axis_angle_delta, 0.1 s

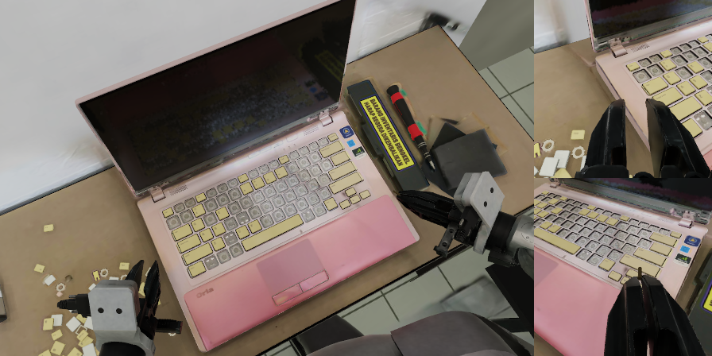R 157 -268 89, 83 43 -35, 46 -89 -2, 1. L 252 70 74, 75 -53 -39, -57 -82 2, 13. Camera 70 -1 671, 33 -20 -92, -51 -86 0

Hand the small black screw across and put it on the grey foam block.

right position: -1.0 -4.8 0.3; rotation: -0.05 0.06 -1.00 19.0; gripper: 0.0
left position: 0.5 3.4 -0.7; rotation: 0.03 -0.04 1.00 15.1; gripper: 1.3
